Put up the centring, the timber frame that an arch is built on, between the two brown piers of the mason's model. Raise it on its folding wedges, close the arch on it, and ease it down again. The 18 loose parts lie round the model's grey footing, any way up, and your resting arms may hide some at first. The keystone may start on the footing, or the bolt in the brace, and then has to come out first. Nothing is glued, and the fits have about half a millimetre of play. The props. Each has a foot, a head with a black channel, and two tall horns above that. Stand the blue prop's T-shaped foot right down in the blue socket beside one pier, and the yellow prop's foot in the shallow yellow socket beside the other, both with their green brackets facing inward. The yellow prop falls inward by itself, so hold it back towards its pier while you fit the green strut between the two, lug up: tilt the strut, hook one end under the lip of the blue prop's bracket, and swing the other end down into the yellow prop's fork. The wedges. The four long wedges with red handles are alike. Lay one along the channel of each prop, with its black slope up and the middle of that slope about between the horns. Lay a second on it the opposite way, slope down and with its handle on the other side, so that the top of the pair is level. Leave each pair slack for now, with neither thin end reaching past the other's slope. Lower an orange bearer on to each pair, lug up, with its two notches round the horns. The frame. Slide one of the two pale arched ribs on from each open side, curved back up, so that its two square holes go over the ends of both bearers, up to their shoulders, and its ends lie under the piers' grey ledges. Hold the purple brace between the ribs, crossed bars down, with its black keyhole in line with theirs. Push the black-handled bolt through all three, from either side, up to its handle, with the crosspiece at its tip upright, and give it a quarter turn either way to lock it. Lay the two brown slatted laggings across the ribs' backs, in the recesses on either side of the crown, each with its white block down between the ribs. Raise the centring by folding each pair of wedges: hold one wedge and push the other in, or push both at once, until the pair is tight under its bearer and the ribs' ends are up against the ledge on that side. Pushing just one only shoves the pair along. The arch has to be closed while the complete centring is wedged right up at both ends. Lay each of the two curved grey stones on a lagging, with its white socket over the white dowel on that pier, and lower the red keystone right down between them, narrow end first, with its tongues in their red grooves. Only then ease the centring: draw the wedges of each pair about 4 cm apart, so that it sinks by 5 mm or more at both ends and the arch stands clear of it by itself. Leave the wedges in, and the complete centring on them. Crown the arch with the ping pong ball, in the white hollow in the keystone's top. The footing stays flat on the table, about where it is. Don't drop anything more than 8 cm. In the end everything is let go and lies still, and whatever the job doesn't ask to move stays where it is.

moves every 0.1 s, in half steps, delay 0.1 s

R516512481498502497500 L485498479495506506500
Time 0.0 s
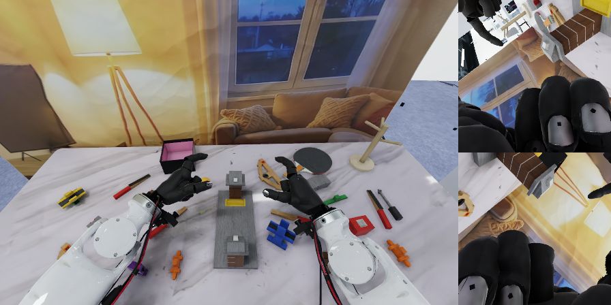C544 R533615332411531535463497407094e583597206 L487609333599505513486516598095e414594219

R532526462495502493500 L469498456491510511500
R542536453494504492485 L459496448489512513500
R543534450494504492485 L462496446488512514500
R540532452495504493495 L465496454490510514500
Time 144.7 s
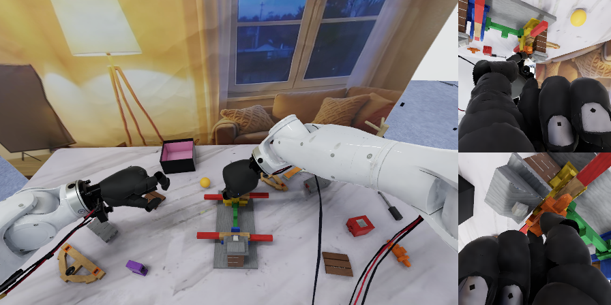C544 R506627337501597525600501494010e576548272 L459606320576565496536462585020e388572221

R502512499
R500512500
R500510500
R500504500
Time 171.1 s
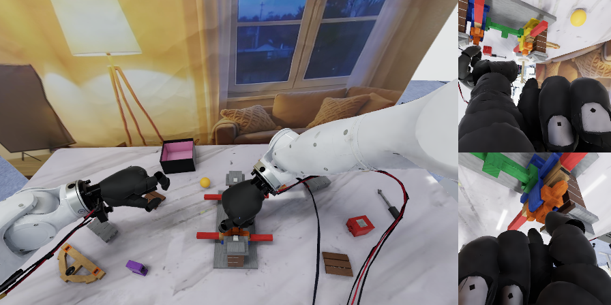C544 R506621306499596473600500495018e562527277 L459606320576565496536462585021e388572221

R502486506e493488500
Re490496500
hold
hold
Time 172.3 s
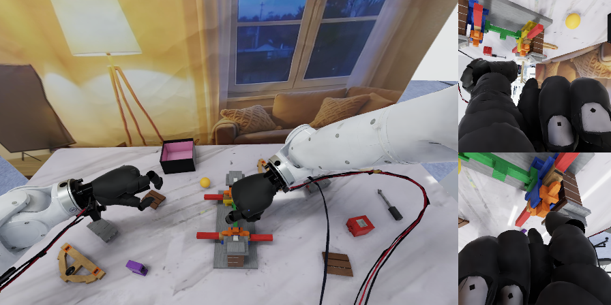C544 R511618309490596474598506483018e569522276 L453606321576564495537462585021e387571222

R537490503498520511500 L431524507e489480513
R535490505500520510500 L443534496491498501500e487478506
R537492503500522510500 L452550480488498504500
R538492502500522510500 L457556474487496502500
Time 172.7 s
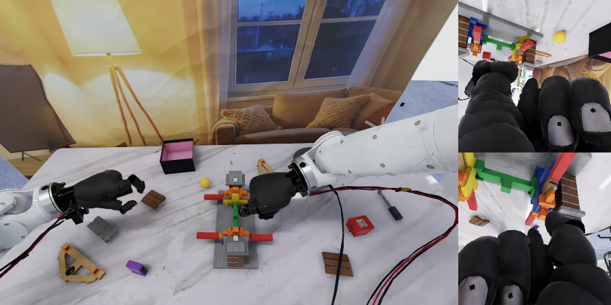C544 R518616310478595477593514468018e579521273 L440612321576564493536466587021e386568223

R524496500499512506500 L473536482491498501500
R523494501499512506500 L472534478491498501500e489482498
R528492505500518510500 L465540471490496503500e484476494
R538492505500522510500 L452552463486494505500
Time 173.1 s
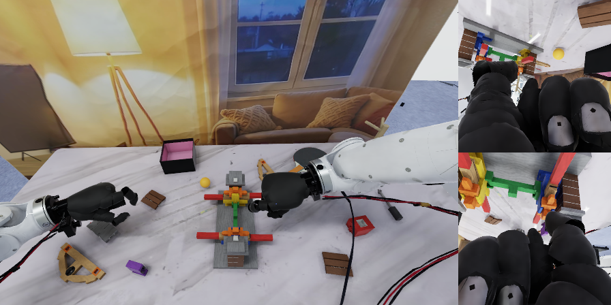C544 R524614311470593480588520457018e586520270 L434620316576564490535473590021e385567222

R523496501499514506500 L472530478491496501500
R523494501499512506500 L467528474492496503500
R530492504500518510500 L457530467490494503500
R538492505498522511500 L444540459486492505500
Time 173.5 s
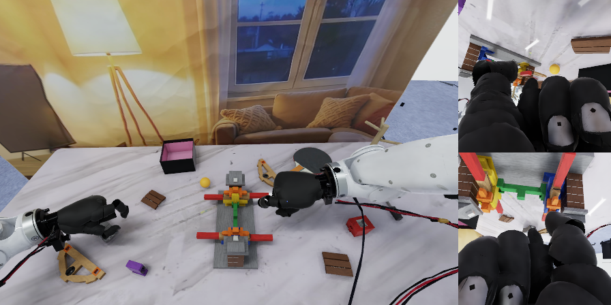C544 R530613312462591485581525447018e592520266 L427626311576565489532479592021e383565220

R523496501497512507500 L465524475492496503500e489478498
R521494502500512507500 L464520474492496503500e486474498
R528492505501518509500 L450520467492492506500
R537492503500522510500 L438526461492490506500
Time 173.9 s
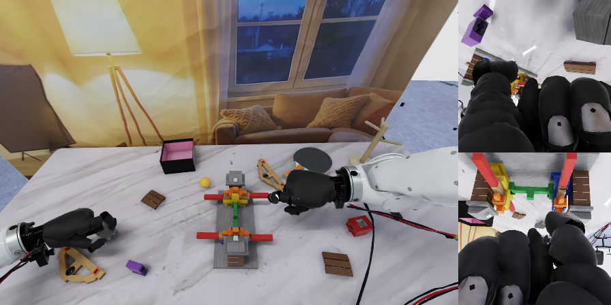C544 R535611314455589490572529438018e598521262 L418631305575565488528485595021e381561219

R523496501497512507500e528508478 L463518472492494503500
R523494501499512508500e528508478 L463514472492494503500
R529490506500520510500 L448510465493492505500
R535492505500522510500 L436514457492492506500
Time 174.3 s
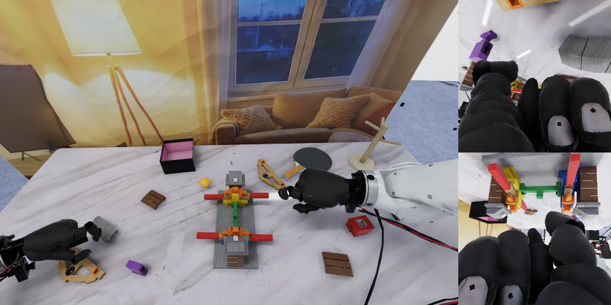C544 R542609315448585496560534428018e604522257 L408635298573567489523491597021e378557216

R520496501500512507500 L460510472493494505500
R521496502500514507500 L461510473493494505500e492476499
R528494502500518510500 L452506468495494503500
R533494501499518508500 L442508467495492506500
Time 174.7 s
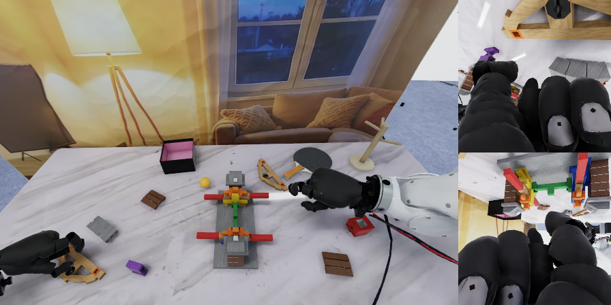C544 R546608316443582502551537423018e608523254 L400636292573568490519495598021e377553214

R520496501499512506500 L463506479496494505500
R516496501499510506500 L472512485
R516494501499510506500 L473516490498498501500
R516496501499510506500 L475518493497496502500
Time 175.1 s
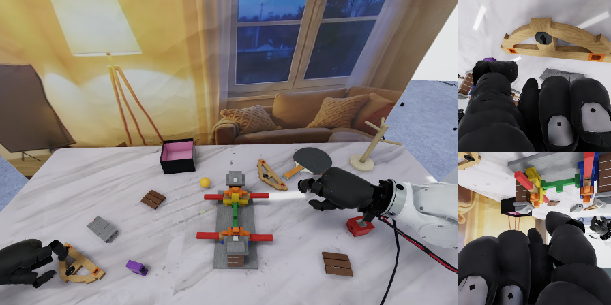C544 R552607317440579508541539418018e612523250 L391638288571570490516498599021e376552213

R513496501501508504500 L480512497
R509498499501506504500 L486510498
R503500498 L496512501
L504512502
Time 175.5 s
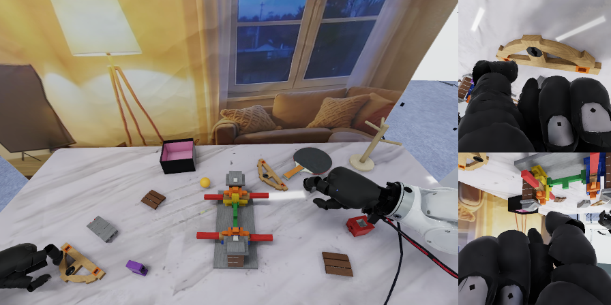C544 R554606317438578511536541416018e613524248 L388640287570571490515499599021e377554214

L506514501e503502510
L506514501e503502510
L504514499
L504506502
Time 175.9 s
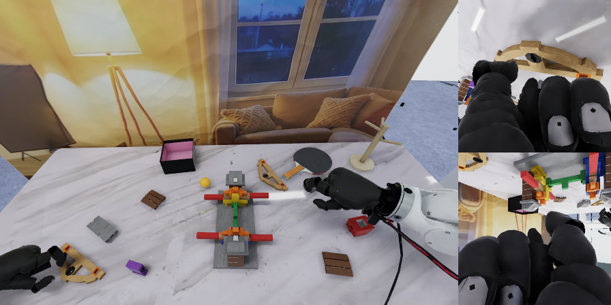C544 R553606317438578511536541416018e613524248 L389643287570570491514499599021e378555215

hold
hold
hold
L513514498500498500500
L524526495
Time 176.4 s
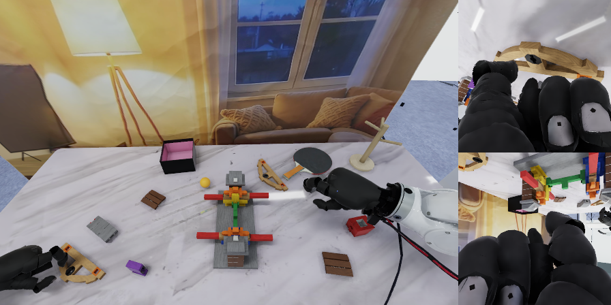C544 R553606317438578511536541416018e613524248 L389644288570571491514499599021e378556216

L525524490497498500500
L520518493
L517516493
L517516496
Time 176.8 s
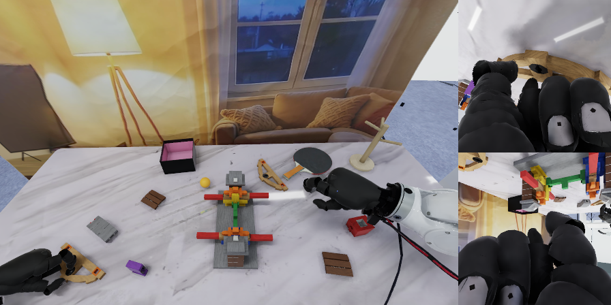C544 R553606317438578511536541416018e613524248 L393648287570571492512499599021e378557215

L517514496
L515512497
L512512496
L509508496
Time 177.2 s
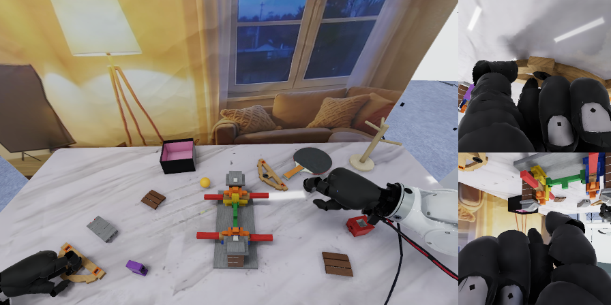C544 R553606317438578511536541416018e613524248 L396650287570571492512499599021e379558215

L511512495
L514516492
L514516492e501500509
L510516490497502500494e501498509
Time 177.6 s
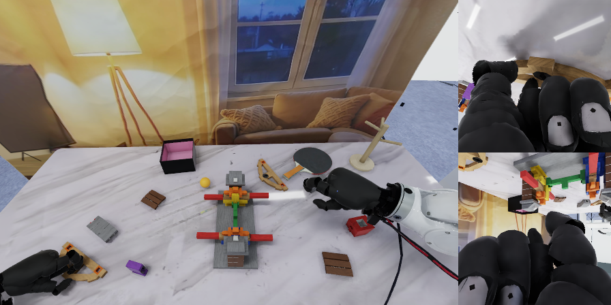C544 R553606317438578511536541416018e613524248 L397650288571570494511498599021e379558215

L508516487497504502494
L507514485495504503500
L504514482494504502500
L504514482494502502500
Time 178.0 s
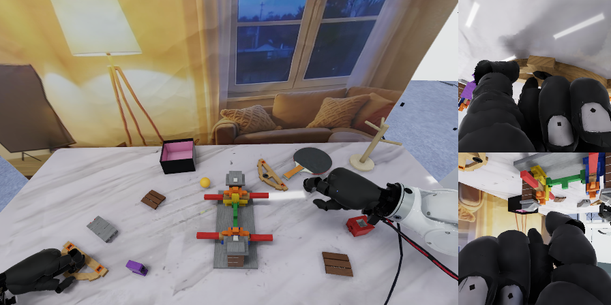C544 R553606317438578511536541416018e613524248 L397650288571570494511497599018e379558216

L503516483
L503514483497504502493
L503514483497504502493
L501514487
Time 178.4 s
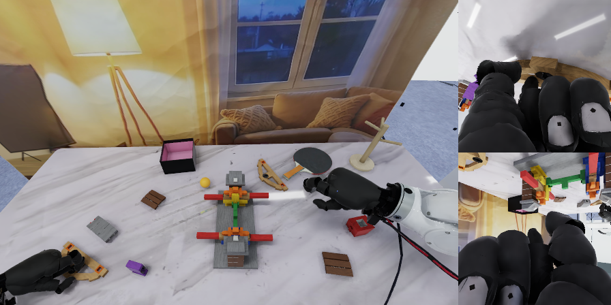C544 R553606317438578511536541416018e613524248 L398650288571570493512497599012e379558216

L500514490
L500514490
L500514490
L500514490497500502492
L500514490497500502492
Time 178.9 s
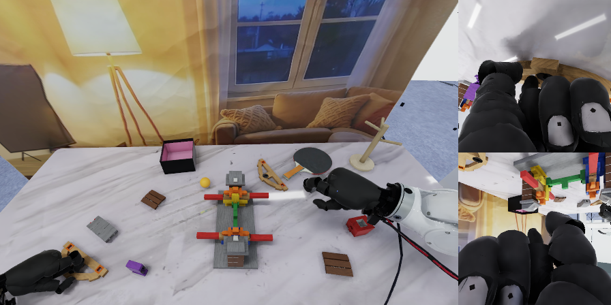C544 R553606317438578511536541416018e613524248 L398650288571570493512497599007e379558216

L499514488
L500506493
L499504496
L499504496
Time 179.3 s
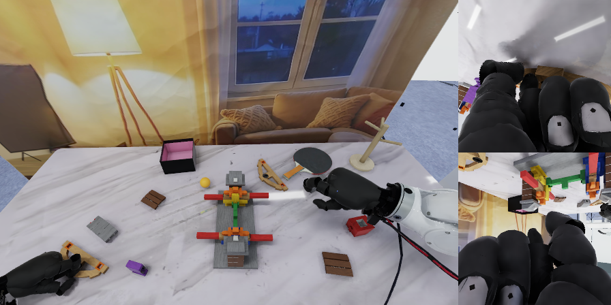C544 R553606317438578511536541416018e613524248 L398652287571570493512498599000e379558216

L499504496
L499504496
L499504496
L499504496
L499504496
L499504496
L499504496
L499504496
L499504496498502501522
L499504496498502501522
L500504497498500501519
L502504499498500501517
L502504499498500501516
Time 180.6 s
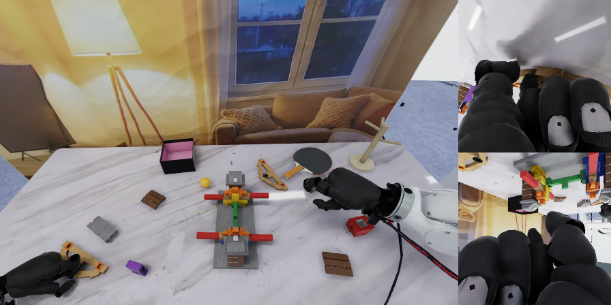C544 R553606317438578511536541416018e613524248 L398651286571570492512499599002e379558216

L503504498500500500516
L487490499500500500516
L474476501500500500516
L467468506501500502513
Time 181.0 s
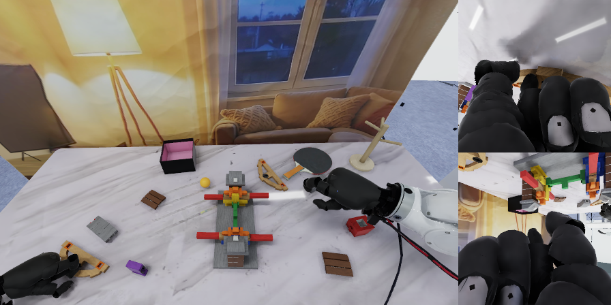C544 R553606317438578511536541416018e613524248 L396650286571570491512500599011e379557216

L467464509
L469466512
L474470511
L485480510
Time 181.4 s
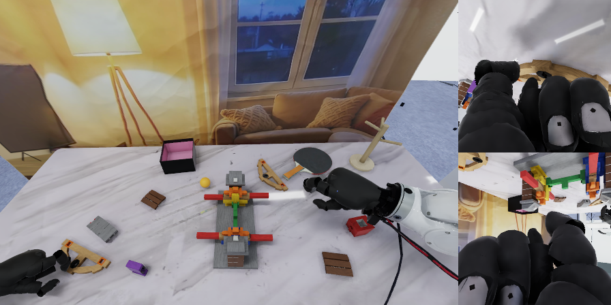C544 R553606317438578511536541416018e613524248 L390645286570571491513500599018e377554216

L494488509
L500492507
L500492507
L500492507
L500492507
L501494504
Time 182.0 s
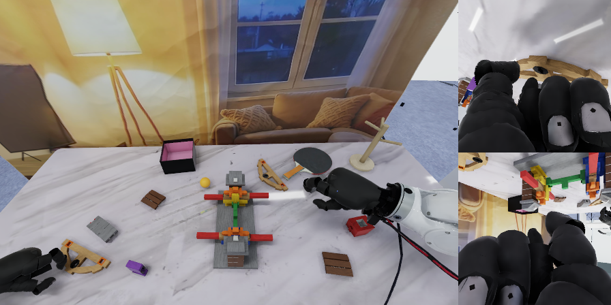C544 R553606317438578511536541416018e613524248 L389644286570571491513500599018e377554216

L500496503
hold
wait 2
L497494520504506512500
L494488536507514527500
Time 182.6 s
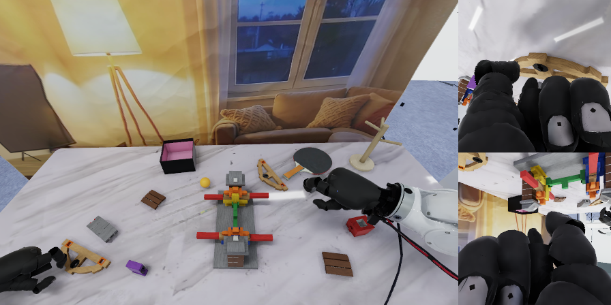C544 R553606317438578511536541416018e613524248 L389644287567573490514500599018e377553216

L496480547510516532500
L496480547509514530500
L498482546509514530500
L498482543510514527500
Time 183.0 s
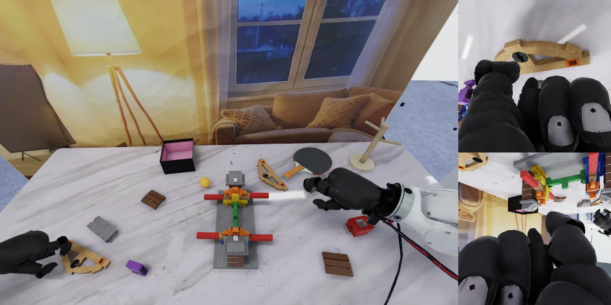C544 R553606317438578511536541416018e613524248 L387642295550586489524499597018e376549217

L501486529506510515500
L500490524505508514500
L499494523504508517500
L502490523506508515500
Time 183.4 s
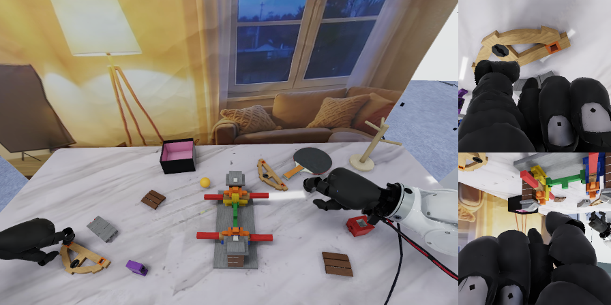C544 R553606317438578511536541416018e613524248 L387640301536593489531499595018e376547218

L501492519505506511500
L501496512503504508500
L501504509502504506500
L504508509502504506500
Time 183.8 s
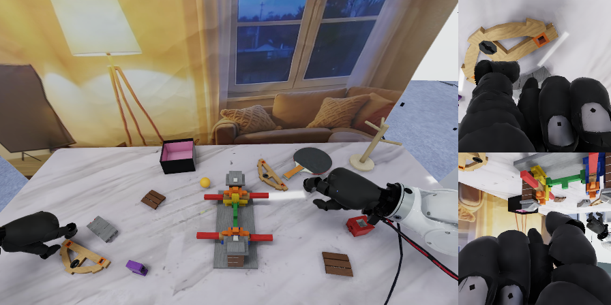C544 R553606317438578511536541416018e613524248 L386639304528595490535499594018e376547218

L505512511502504506500
L506510508502504506500
L503506505
L504502502
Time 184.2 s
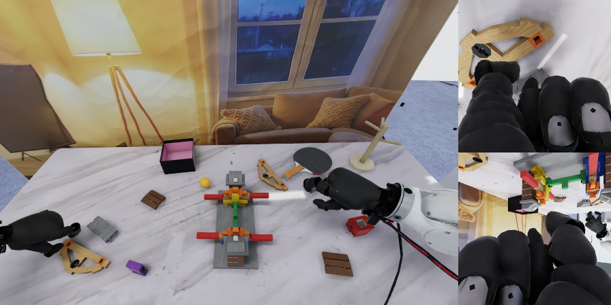C544 R553606317438578511536541416018e613524248 L387640306524597491537500593018e376548219

L503502500
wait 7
L506520498
L511534495
L510528493
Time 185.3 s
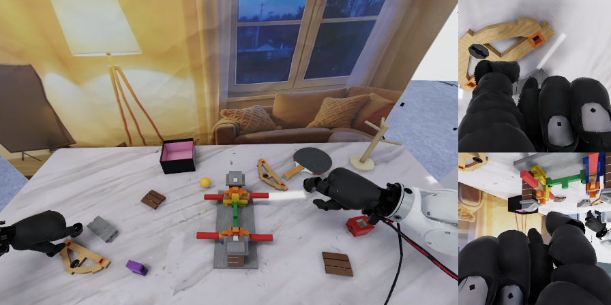C544 R553606317438578511536541416018e613524248 L388644306524597491538499593018e377550220

L504524495
L503524498
L505522497
L504518495
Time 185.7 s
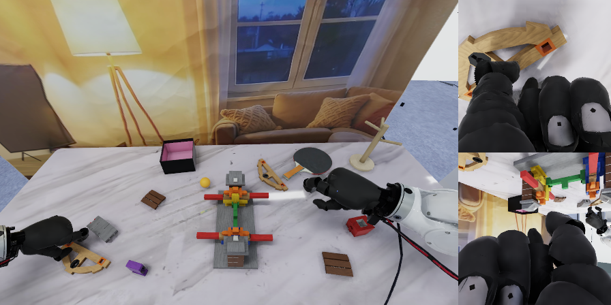C544 R553606317438578511536541416018e613524248 L389648305524597491538499593018e378552221

L502516496
L502516496
L503514498
L502516496
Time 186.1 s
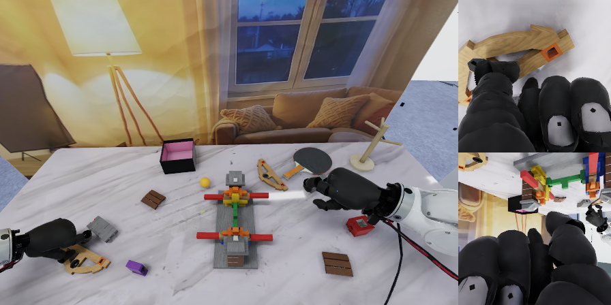C544 R553606317438578511536541416018e613524248 L390650305524597491538499593018e378554222

L500512497
L501512494
L501514494
L501514494497500502490
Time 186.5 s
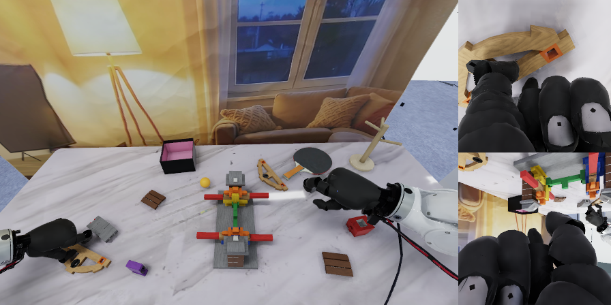C544 R553606317438578511536541416018e613524248 L390651305525597492537498593019e379555222

L503516493497500502490
L501514492497500502485
L499512491497500502490
L498506494
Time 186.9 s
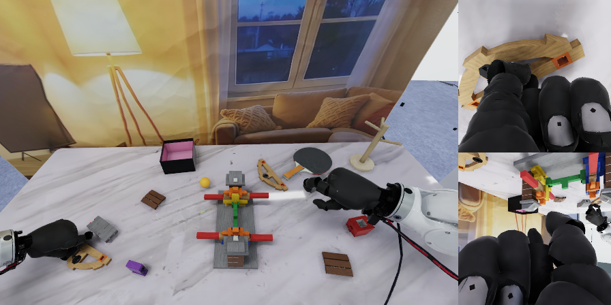C544 R553606317438578511536541416018e613524248 L390652305524597491537499593000e379555222

L498504494
L499504496
L499504496
L498504494
L498504494
L499504496
L499504496
L498504494
L498504494
L499504496
L499504496
L498504494
L498504494
L499504496
L499504496
L498504494
L498504494
L499504496
L499504496
L498504494
L498504494
L499504496
L499504496
L498504494
L498504494
L499504496
L499504496
L498504494498500501525
L498504494498500501525
L501506494497502500515
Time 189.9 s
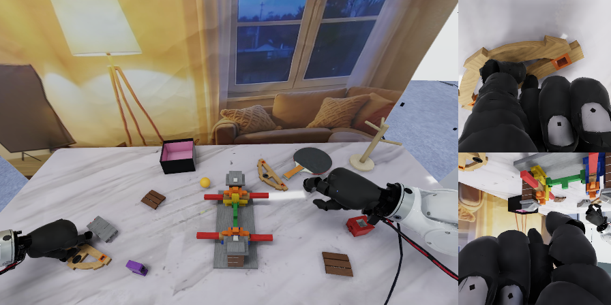C544 R553606317438578511536541416018e613524248 L390651306524597492537498593018e379555222

L500500500500500500500
hold
hold
L499502496
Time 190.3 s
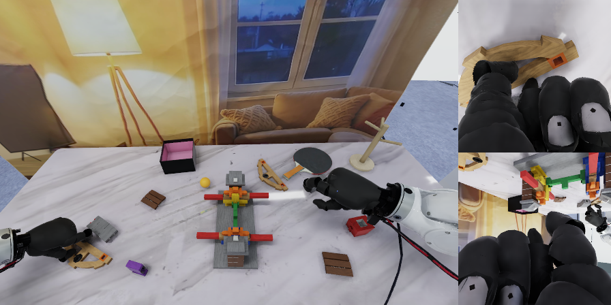C544 R553606317438578511536541416018e613524248 L390651306524597493537498593020e379555222

L499502496
L499502496
L499502496
L498494487495494486500
L497486478490486473500
L489482478491482470500
L488480479492482471500
